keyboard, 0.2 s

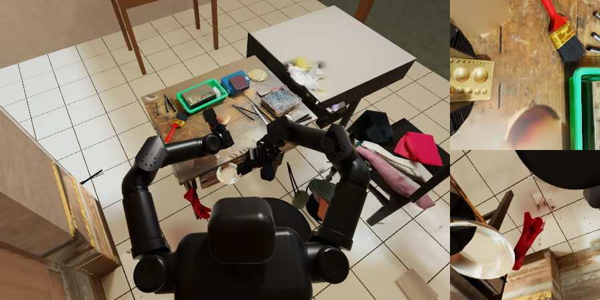R 54 1053 603, -52 85 -5, -85 -53 -8, 6. L -87 1010 760, -29 79 54, 88 -1 48, 53. Camera 1029, -1 82 57, 100 1 0

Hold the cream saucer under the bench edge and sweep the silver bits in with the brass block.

R> x6 L> d5 s9 x41
